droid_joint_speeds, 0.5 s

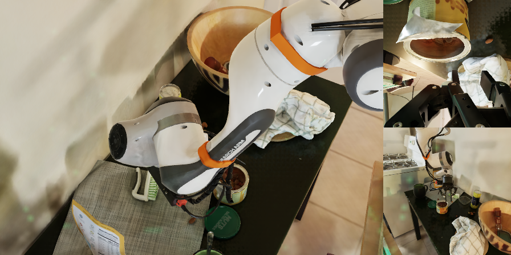R joints -6 36 15 -105 -40 96 158, 489 -75 102, -46 -58 -67, 78 -62 0, 35. Camera 319 578 1049, 23 -58 -78, -93 -37 0

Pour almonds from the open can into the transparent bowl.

[0.02, 0.06, -0.02, 0.03, -0.01, 0.03, 0.02, 0.62]
